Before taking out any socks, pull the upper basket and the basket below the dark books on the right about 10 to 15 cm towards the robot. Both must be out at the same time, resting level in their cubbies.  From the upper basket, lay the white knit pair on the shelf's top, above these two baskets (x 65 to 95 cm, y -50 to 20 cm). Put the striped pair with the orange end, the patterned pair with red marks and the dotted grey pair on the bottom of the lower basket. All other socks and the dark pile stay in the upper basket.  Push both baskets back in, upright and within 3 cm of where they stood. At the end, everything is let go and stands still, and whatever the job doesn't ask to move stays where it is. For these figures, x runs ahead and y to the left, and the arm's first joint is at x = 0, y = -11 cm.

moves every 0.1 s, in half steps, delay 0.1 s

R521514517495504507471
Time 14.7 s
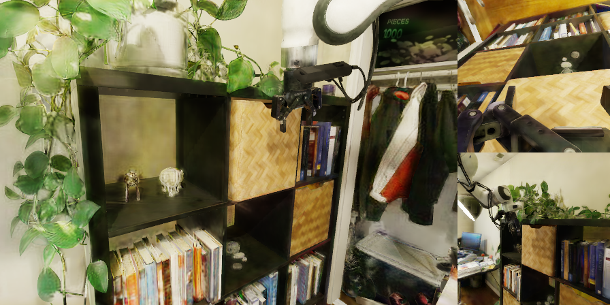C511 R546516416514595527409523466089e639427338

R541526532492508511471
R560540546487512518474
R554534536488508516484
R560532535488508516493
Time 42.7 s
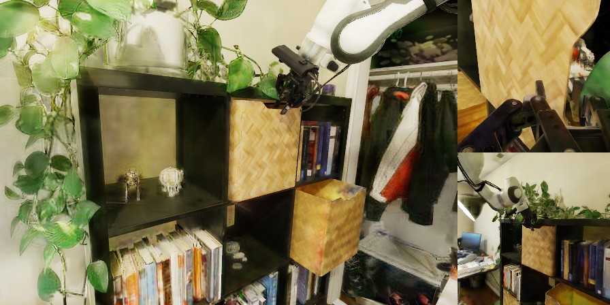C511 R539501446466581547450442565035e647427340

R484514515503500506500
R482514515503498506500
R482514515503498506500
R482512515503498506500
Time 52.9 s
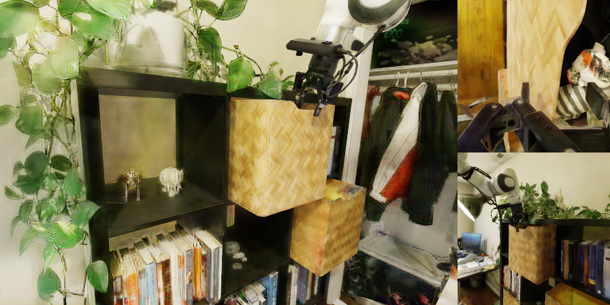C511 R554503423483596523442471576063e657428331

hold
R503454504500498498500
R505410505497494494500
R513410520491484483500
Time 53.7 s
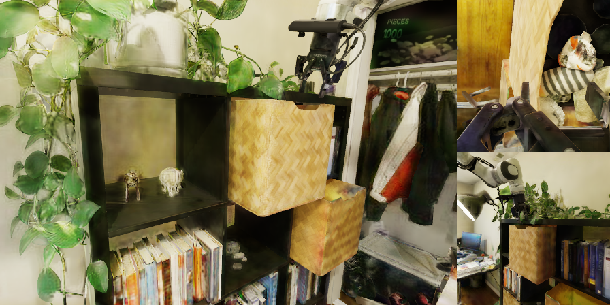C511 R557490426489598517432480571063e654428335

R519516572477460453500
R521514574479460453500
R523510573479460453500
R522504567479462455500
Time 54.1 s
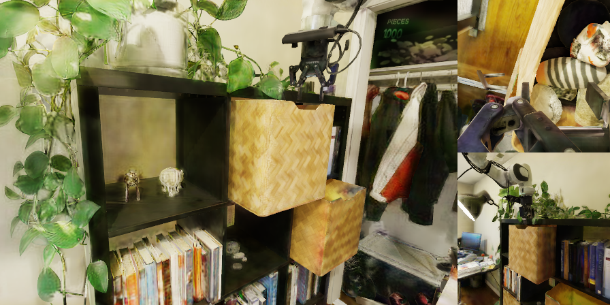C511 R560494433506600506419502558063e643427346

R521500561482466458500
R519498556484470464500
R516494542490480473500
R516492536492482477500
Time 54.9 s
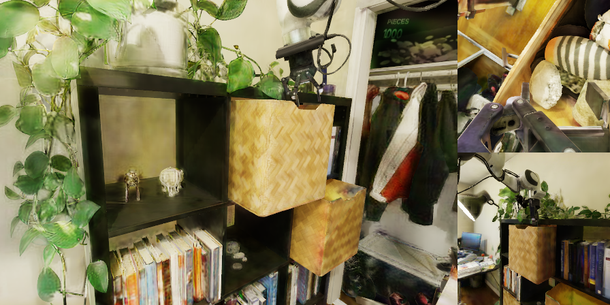C511 R563496443528596498411527538063e629430360

R519496530493484479500
R516494526493488483500
R513492520496492486500
R513488516498494488500
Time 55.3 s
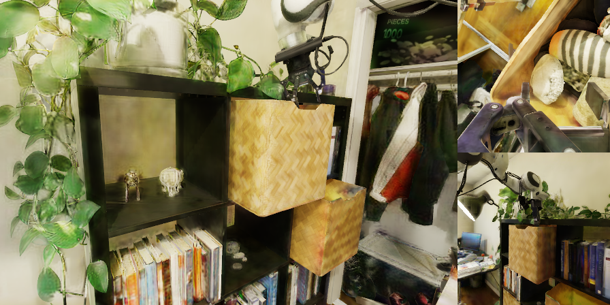C511 R564497445533594497411532532063e626432364

R514488514498494488500
R516488512498496488500
R516488510499496490500
R509492509499496492500
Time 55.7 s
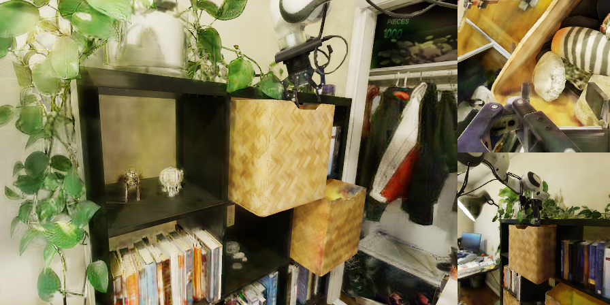C511 R564497446535594497411534531063e625432364

R505496505499498494500
hold
hold
hold
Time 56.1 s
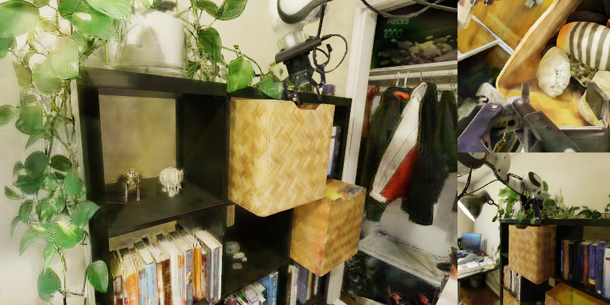C511 R566496447538592497412537530063e624433366

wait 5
R510528500498498498500
R518558501495496497500
R525580502495496497500
R521576505
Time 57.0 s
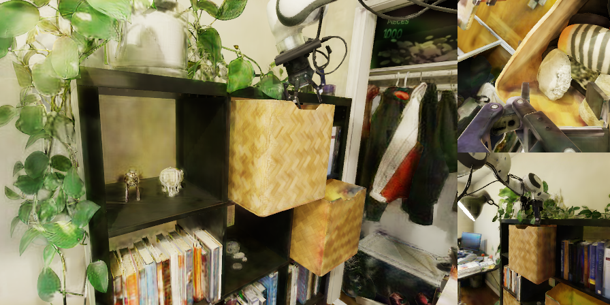C511 R567499447540592495413539529063e623433366

R517572507498496500500
R515562508
R513556508
R514550510
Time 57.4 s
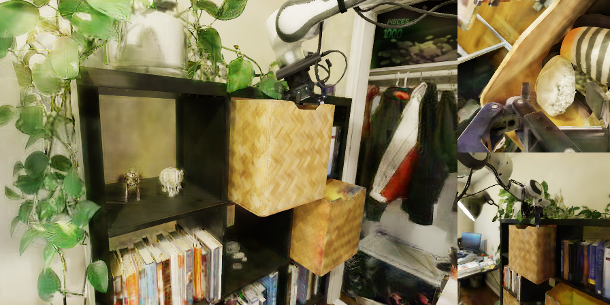C511 R569508447542591493413542527063e623434367

R511544508503498506500
R509538509503498506500
R509534507503498506500
R509532507
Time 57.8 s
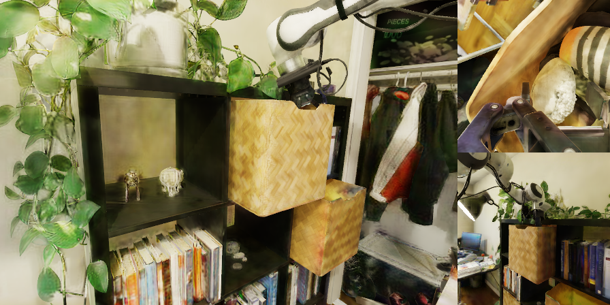C511 R570513447542590493413542527063e623434367

R509532507
R509532507
R509526505
R507520505
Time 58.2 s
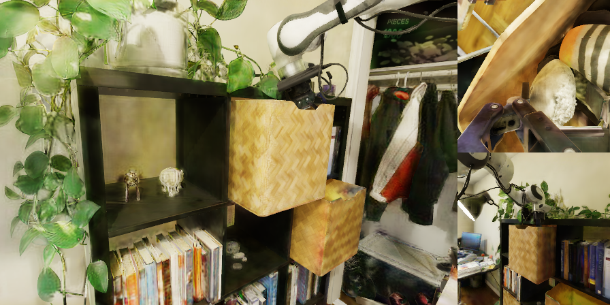C511 R571516448542591493413542526063e624434367

R507514505
R505512505
R505512505
R505512505
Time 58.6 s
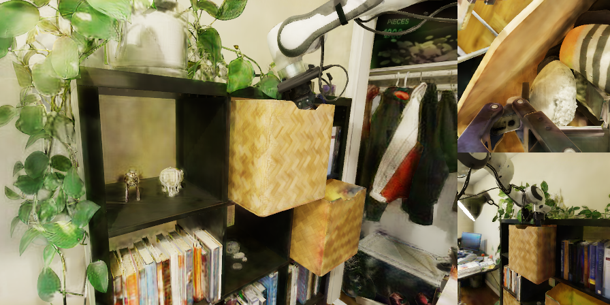C511 R571517448542591494413542526063e624434367

R507508503
R506504499
R504500497
R501500496
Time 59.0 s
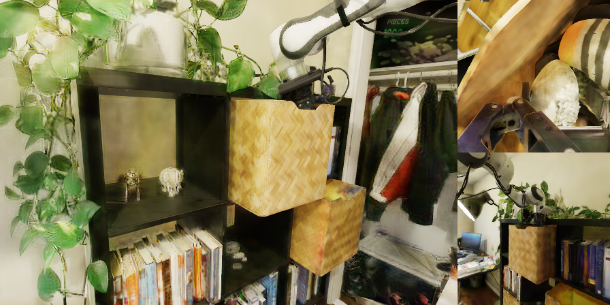C511 R571518449540591495412540526063e624433367

hold
hold
hold
hold
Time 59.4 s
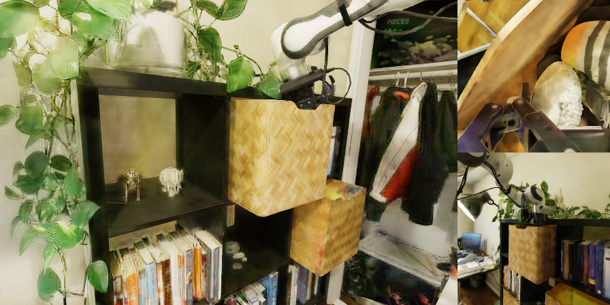C511 R572518448540591495412540526063e625433366

hold
R498500500500500500460
R498502500500500500460
R498502500500500500460
R498502500500500500460
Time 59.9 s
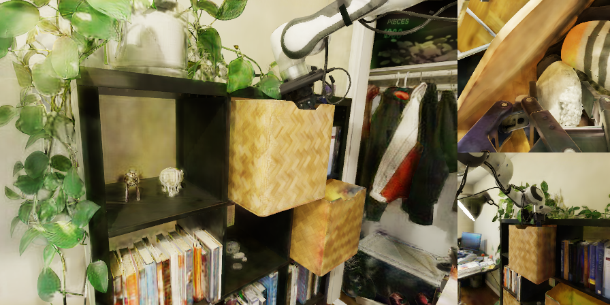C511 R572518448540592495412540526048e625433366

R487456496500500500460
R476410491500500500460
R472364490500500500460
R474336488
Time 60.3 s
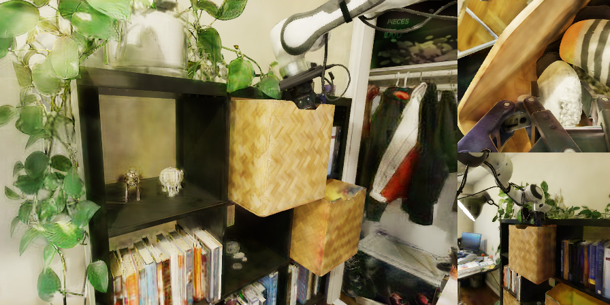C511 R570513448539592496412539526046e625433366

R485326494503500504490
R494330503505500505490
R501344532507500509490
R503358558512498510490
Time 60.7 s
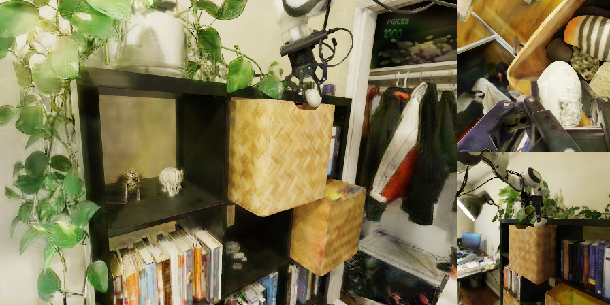C511 R568488448536593500410534527046e626432364

R502400583512498510490
R501438597511498508490
R496470604509500507490
R491490588507500505490
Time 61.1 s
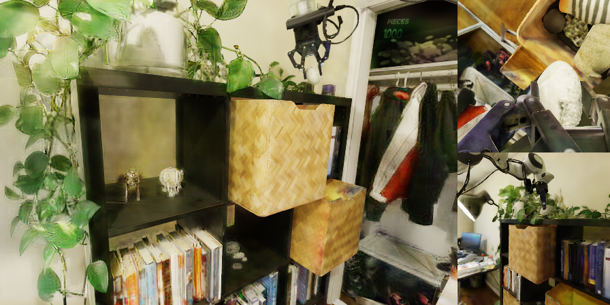C511 R569472458528596508407525528046e626433366

R486498593509500505490
R482500598509498509490
R484498606512498510490
R487500587509498509490
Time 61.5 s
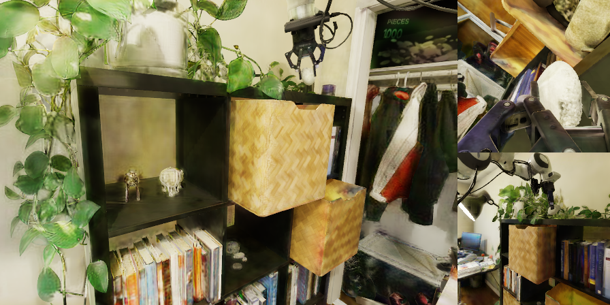C511 R568471470524596513406519528046e623435371

R487500589509498509490
R484502592510498511490
R482502598510498513490
R482504584508498511490
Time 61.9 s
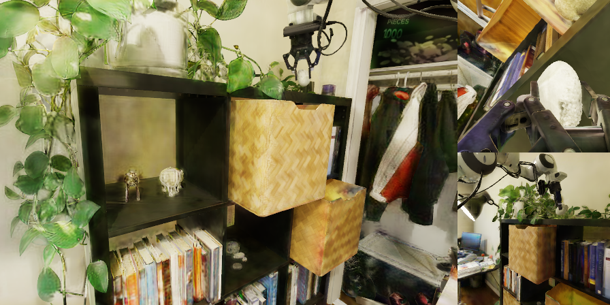C511 R568471483519596519405513528046e622438376

R482518569505498509490
R480526556503498510490
R481532545501498508490
R483530537501500508490
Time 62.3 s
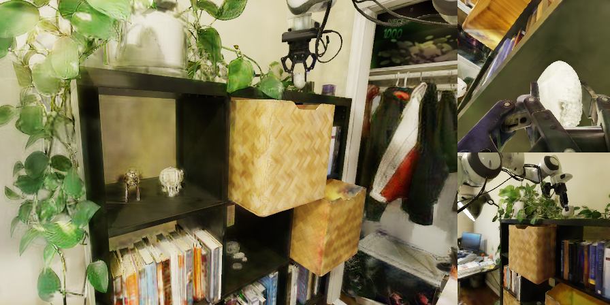C511 R567473492516596524404509528046e621440380

R484528531499500506490
R487524524499500506490
R489522522499500506490
R489522520
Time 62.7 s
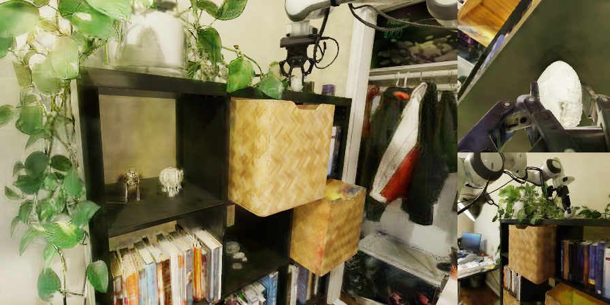C511 R566476496514596525404507528046e620442382

R491522518
R491524518499498504490
R490520514
R491518509
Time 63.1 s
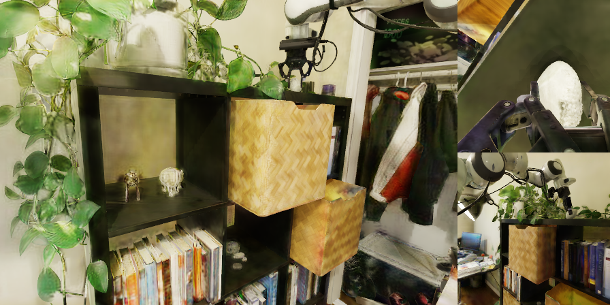C511 R566477498513596526404506527046e620442383

R493514505
R494512503
R494512503
R494512503
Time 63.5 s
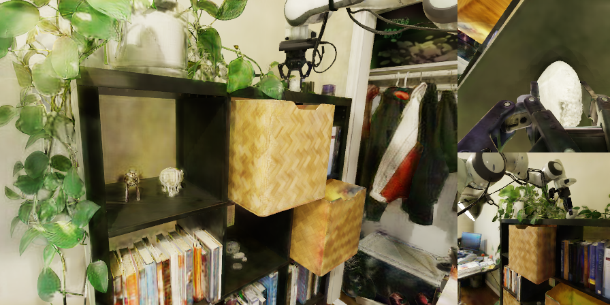C511 R566478499513596527404505527045e620443383

R494512503
R496508503
R496506503
R496504501
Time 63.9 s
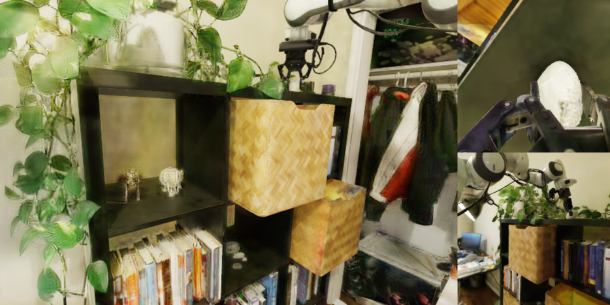C511 R565479499512596526404505527045e620443384

R496504501
R498502500
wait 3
R498502500500500502532
R498502500500500500532
R498502500500502500532
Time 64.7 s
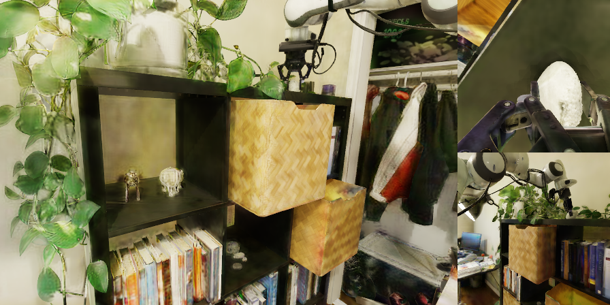C511 R565479500511596525404504527050e620443384

R502498500500502500523
R502492500502502500513
R502490500502502500505
R504490497
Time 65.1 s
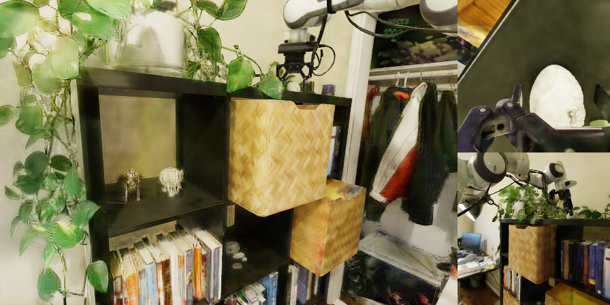C511 R565481500511596525404505527077e619443384

R504492497
R504494497
R504496497
R504498497
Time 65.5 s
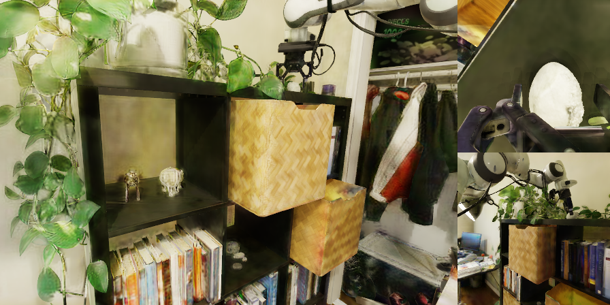C511 R564480500511596526404504527077e619443384

R505498495
R505498495
R496456476500506500500
R489416457498512502500
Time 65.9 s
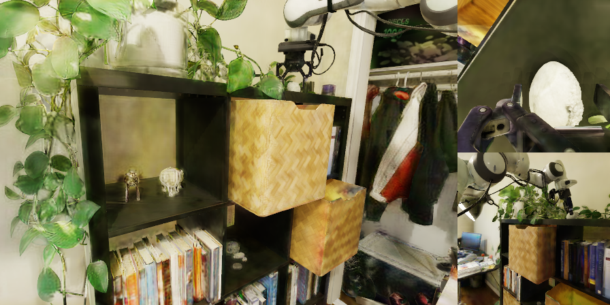C511 R565479500511596526404503527077e619443384

R482412432499526504500
R473426417499538508500
R469462414498548510500
R471488415496552511500
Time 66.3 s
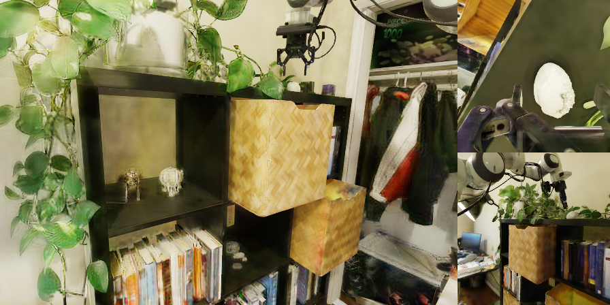C511 R562467491511596525409500541077e619442382

R475504417496554511500
R479512416496554511500
R482514410494554511500
R483514403494554511500
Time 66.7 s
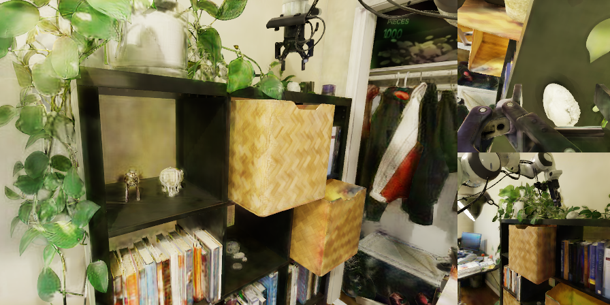C511 R557465481511597522424494564077e619440377

R485514401494552513500
R483514399492552513500
R484514397492554515500
R482516397492554515500
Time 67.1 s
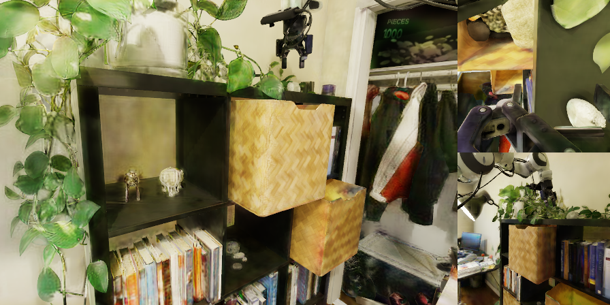C511 R554465471511598519442490581077e620437372

R483522399494554513500
R481528400494554513500
R479542402494554515500
R477552404494552515500
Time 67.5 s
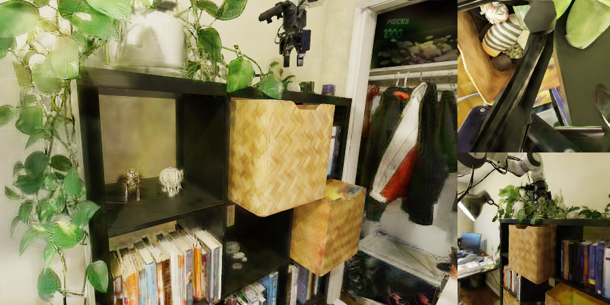C511 R551466457509599515471489595077e624433365

R477568414496548515500
R476580423498544514500
R480582432498538514500
R484580446498528512500
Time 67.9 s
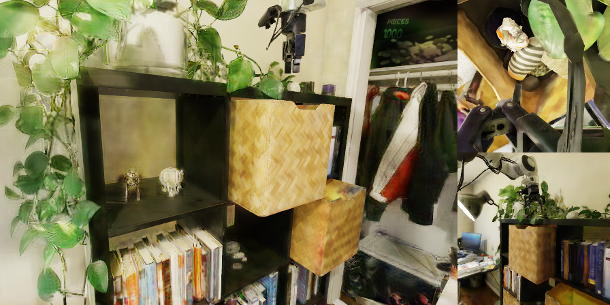C511 R547474446507599512496489599077e629430360

R490570459498520510500
R491560469499514508500
R492550475499510508500
R490540477499508508500
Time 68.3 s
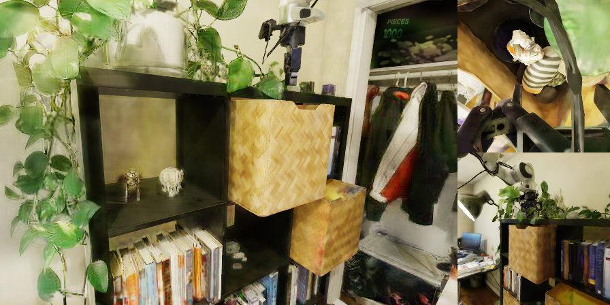C511 R546484441506599511508489599077e632429356

R489532479499506508500
R489526479499504508500
R487524482499504508500
R487522482499504508500
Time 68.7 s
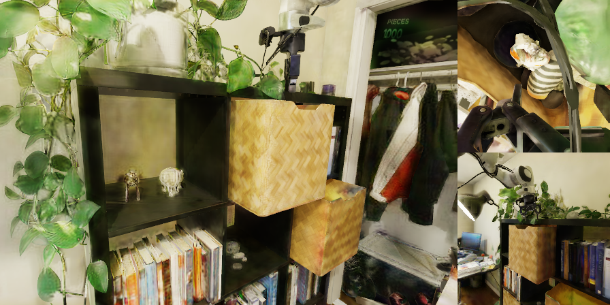C511 R546489440506599511511489599077e633429355

R487522482499504508500
R487518484499502506500
R490514485499502506500
R490508487499500506500
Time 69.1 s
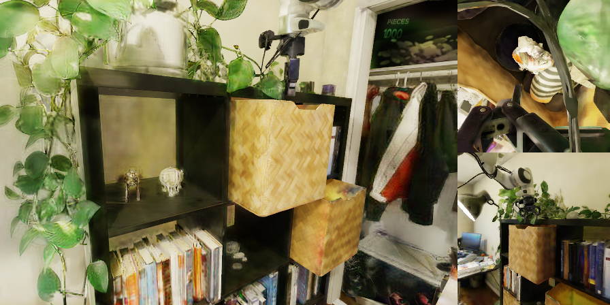C511 R545491439505599511512488599077e633429355

R490506489499500506500
R490504489499500506500
R488504490499500506500
R491504491499500506500
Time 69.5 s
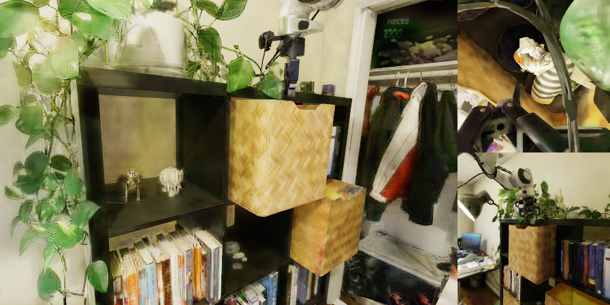C511 R545492439505599511513489599077e633428354

R495502493
hold
hold
hold
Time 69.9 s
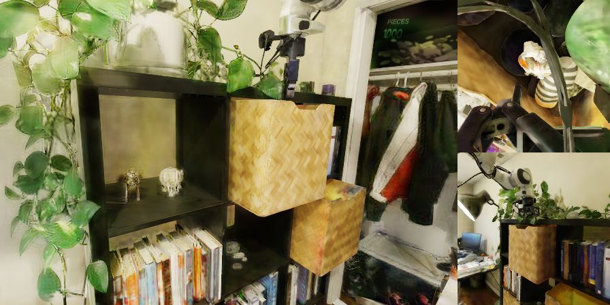C511 R544492437502599510513489599077e634428353

hold
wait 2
R496530501498502502500
R491558497497502505500
R491578495497504505500
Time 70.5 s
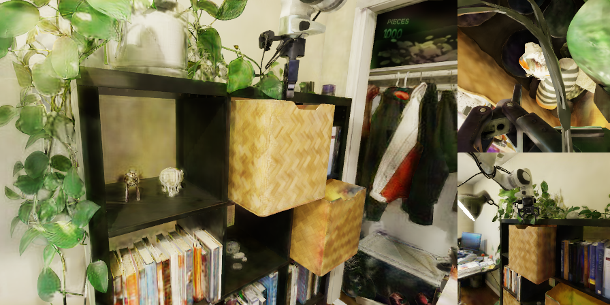C511 R543494437501599510513490599077e634428353

R495566497
R500558498
R500548502
R500544502
